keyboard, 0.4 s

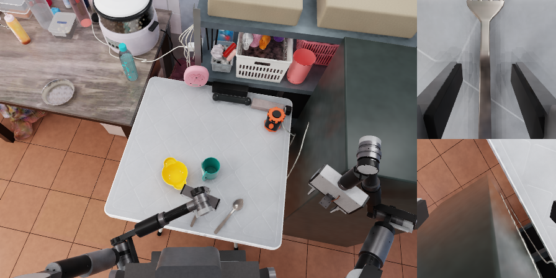R 400 986 255, -5 100 -4, -74 -1 68, 82. L -7 1284 328, 5 99 13, 92 1 -40, 31. Camera 1313, 1 90 44, 100 -2 0

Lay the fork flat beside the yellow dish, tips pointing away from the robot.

R> x1 L> f4 x1
